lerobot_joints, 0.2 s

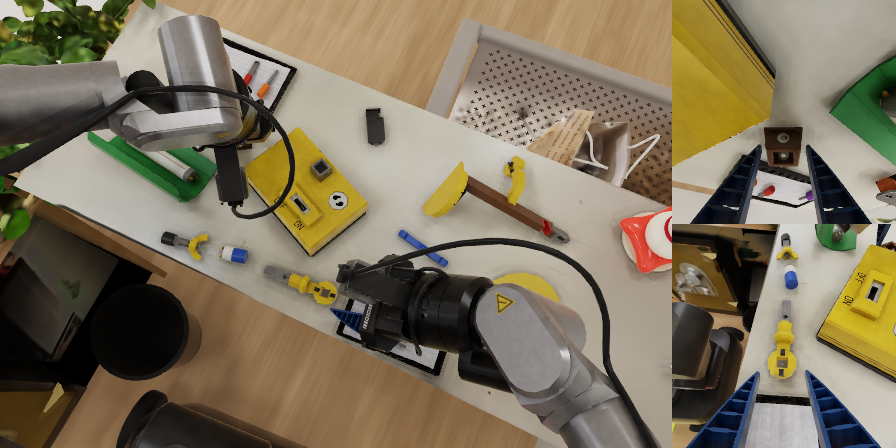R joints -58 -78 71 -101 49 -46 6, 334 -129 46, -4 71 -71, 100 7 2, 44. L joints -90 34 -85 -65 -102 -72 6, 519 121 25, 22 13 -97, -48 88 1, 44. Camera 228 -157 758, 27 10 -96, 35 -94 0
{"right_j1.pos": -57.5, "right_j2.pos": -78.0, "right_j3.pos": 71.1, "right_j4.pos": -101.2, "right_j5.pos": 49.0, "right_j6.pos": -45.9, "right_j7.pos": 6.2, "right_grip.pos": 44, "left_j1.pos": -90.3, "left_j2.pos": 33.7, "left_j3.pos": -85.0, "left_j4.pos": -64.6, "left_j5.pos": -101.5, "left_j6.pos": -71.9, "left_j7.pos": 6.1, "left_grip.pos": 43}

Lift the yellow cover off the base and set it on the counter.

{"right_j1.pos": -61.0, "right_j2.pos": -77.8, "right_j3.pos": 72.7, "right_j4.pos": -103.2, "right_j5.pos": 53.1, "right_j6.pos": -44.7, "right_j7.pos": 14.4, "right_grip.pos": 44, "left_j1.pos": -92.6, "left_j2.pos": 37.3, "left_j3.pos": -83.9, "left_j4.pos": -69.5, "left_j5.pos": -100.5, "left_j6.pos": -74.7, "left_j7.pos": 2.6, "left_grip.pos": 44}
